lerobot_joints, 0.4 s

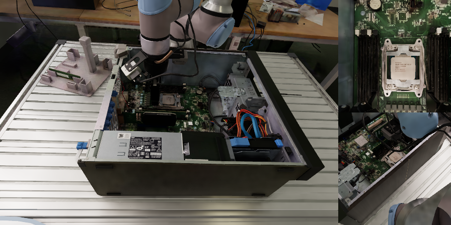R joints 51 -98 142 -133 -89 51, 330 -94 43, -3 0 -100, 100 1 -3, 79. Camera 821 -85 496, -67 6 -74, 1 100 7
{"j1.pos": 51.0, "j2.pos": -98.3, "j3.pos": 142.2, "j4.pos": -133.5, "j5.pos": -89.1, "j6.pos": 51.2, "grip.pos": 91}

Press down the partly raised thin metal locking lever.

{"j1.pos": 50.8, "j2.pos": -96.4, "j3.pos": 143.4, "j4.pos": -136.4, "j5.pos": -89.2, "j6.pos": 51.0, "grip.pos": 91}
